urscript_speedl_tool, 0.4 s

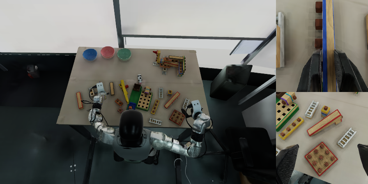R 346 913 384, -23 64 73, 95 0 30, 82. L -275 1107 613, -20 70 68, 96 0 28, 16. Camera 1139, 2 88 48, 100 -2 0

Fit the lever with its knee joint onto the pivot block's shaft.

speedl(in_tool([0.000, 0.000, 0.000, 0.00, 0.00, 0.00]), a=5) # right
rq_move(0) # right
speedl(in_tool([0.032, 0.002, -0.034, 0.00, 0.00, 0.00]), a=5) # left
rq_move(255) # left
